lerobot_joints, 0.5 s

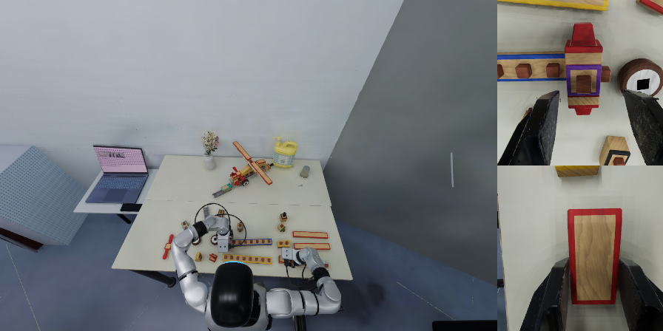R joints -10 -78 29 0 20 -1 61, 199 -224 13, 4 49 -87, 100 -8 -1, 31. L joints -97 49 -96 12 3 -39 -67, 278 89 79, -1 0 -100, -5 100 0, 50. Camera -57 -44 1066, 65 2 -76, 3 -100 -1
{"right_j1.pos": -10.2, "right_j2.pos": -78.0, "right_j3.pos": 28.5, "right_j4.pos": -0.1, "right_j5.pos": 19.6, "right_j6.pos": -1.4, "right_j7.pos": 60.8, "right_grip.pos": 38, "left_j1.pos": -97.4, "left_j2.pos": 48.7, "left_j3.pos": -95.9, "left_j4.pos": 11.6, "left_j5.pos": 3.1, "left_j6.pos": -39.5, "left_j7.pos": -67.3, "left_grip.pos": 61}

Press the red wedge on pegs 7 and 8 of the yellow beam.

{"right_j1.pos": -8.3, "right_j2.pos": -85.7, "right_j3.pos": 24.7, "right_j4.pos": -6.9, "right_j5.pos": 26.7, "right_j6.pos": 1.7, "right_j7.pos": 61.2, "right_grip.pos": 0, "left_j1.pos": -97.4, "left_j2.pos": 48.7, "left_j3.pos": -95.9, "left_j4.pos": 11.6, "left_j5.pos": 3.1, "left_j6.pos": -39.5, "left_j7.pos": -67.3, "left_grip.pos": 59}
